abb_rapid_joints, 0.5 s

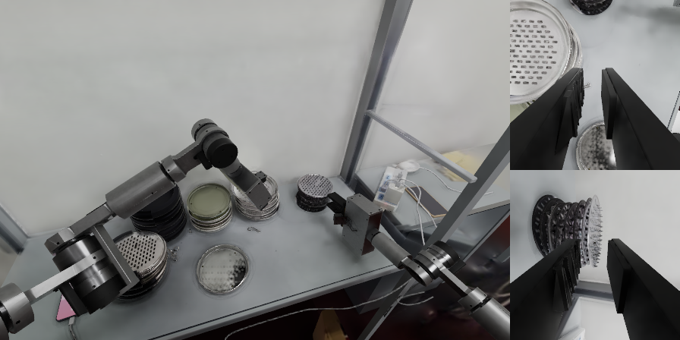R joints 135 -63 -99 -79 8 16 -62, 798 -242 92, 92 36 -18, 16 7 98, 25. L joints -9 95 -55 -51 -38 85 -7, 734 -7 154, 27 -35 -90, -80 -60 -1, 16. Base. Camera 252 2 643, 79 0 -62, 0 -100 0
T_ROB_R: MoveAbsJ [135.3,-63.0,-99.2,-79.3,7.9,15.8,-62.4], vmax, fine, tool0;
T_ROB_R: g_MoveTo 24.7;
T_ROB_L: MoveAbsJ [-8.9,95.0,-55.1,-50.8,-37.6,84.6,-6.7], vmax, fine, tool0;
T_ROB_L: g_MoveTo 16.3;
Set_base [0.0,0.0,0.0];

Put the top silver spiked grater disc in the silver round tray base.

T_ROB_R: g_MoveTo 24.6;
T_ROB_L: MoveAbsJ [-27.3,101.0,-56.5,-16.3,-44.8,73.3,8.6], vmax, fine, tool0;
T_ROB_L: g_MoveTo 16.7;
Set_base [0.0,0.0,-0.1];
